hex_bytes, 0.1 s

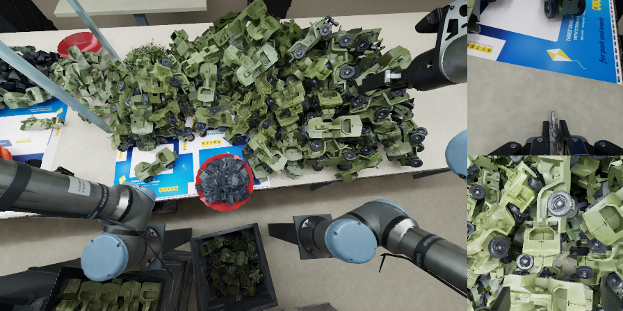R 389 344 334, -1 89 46, 100 -2 6, 88. L -630 718 155, 65 75 11, 31 -13 -94, 13. Camera 759, 2 93 37, 100 -2 0

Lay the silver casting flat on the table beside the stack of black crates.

8008008008008008000007FC801806800800800FF4
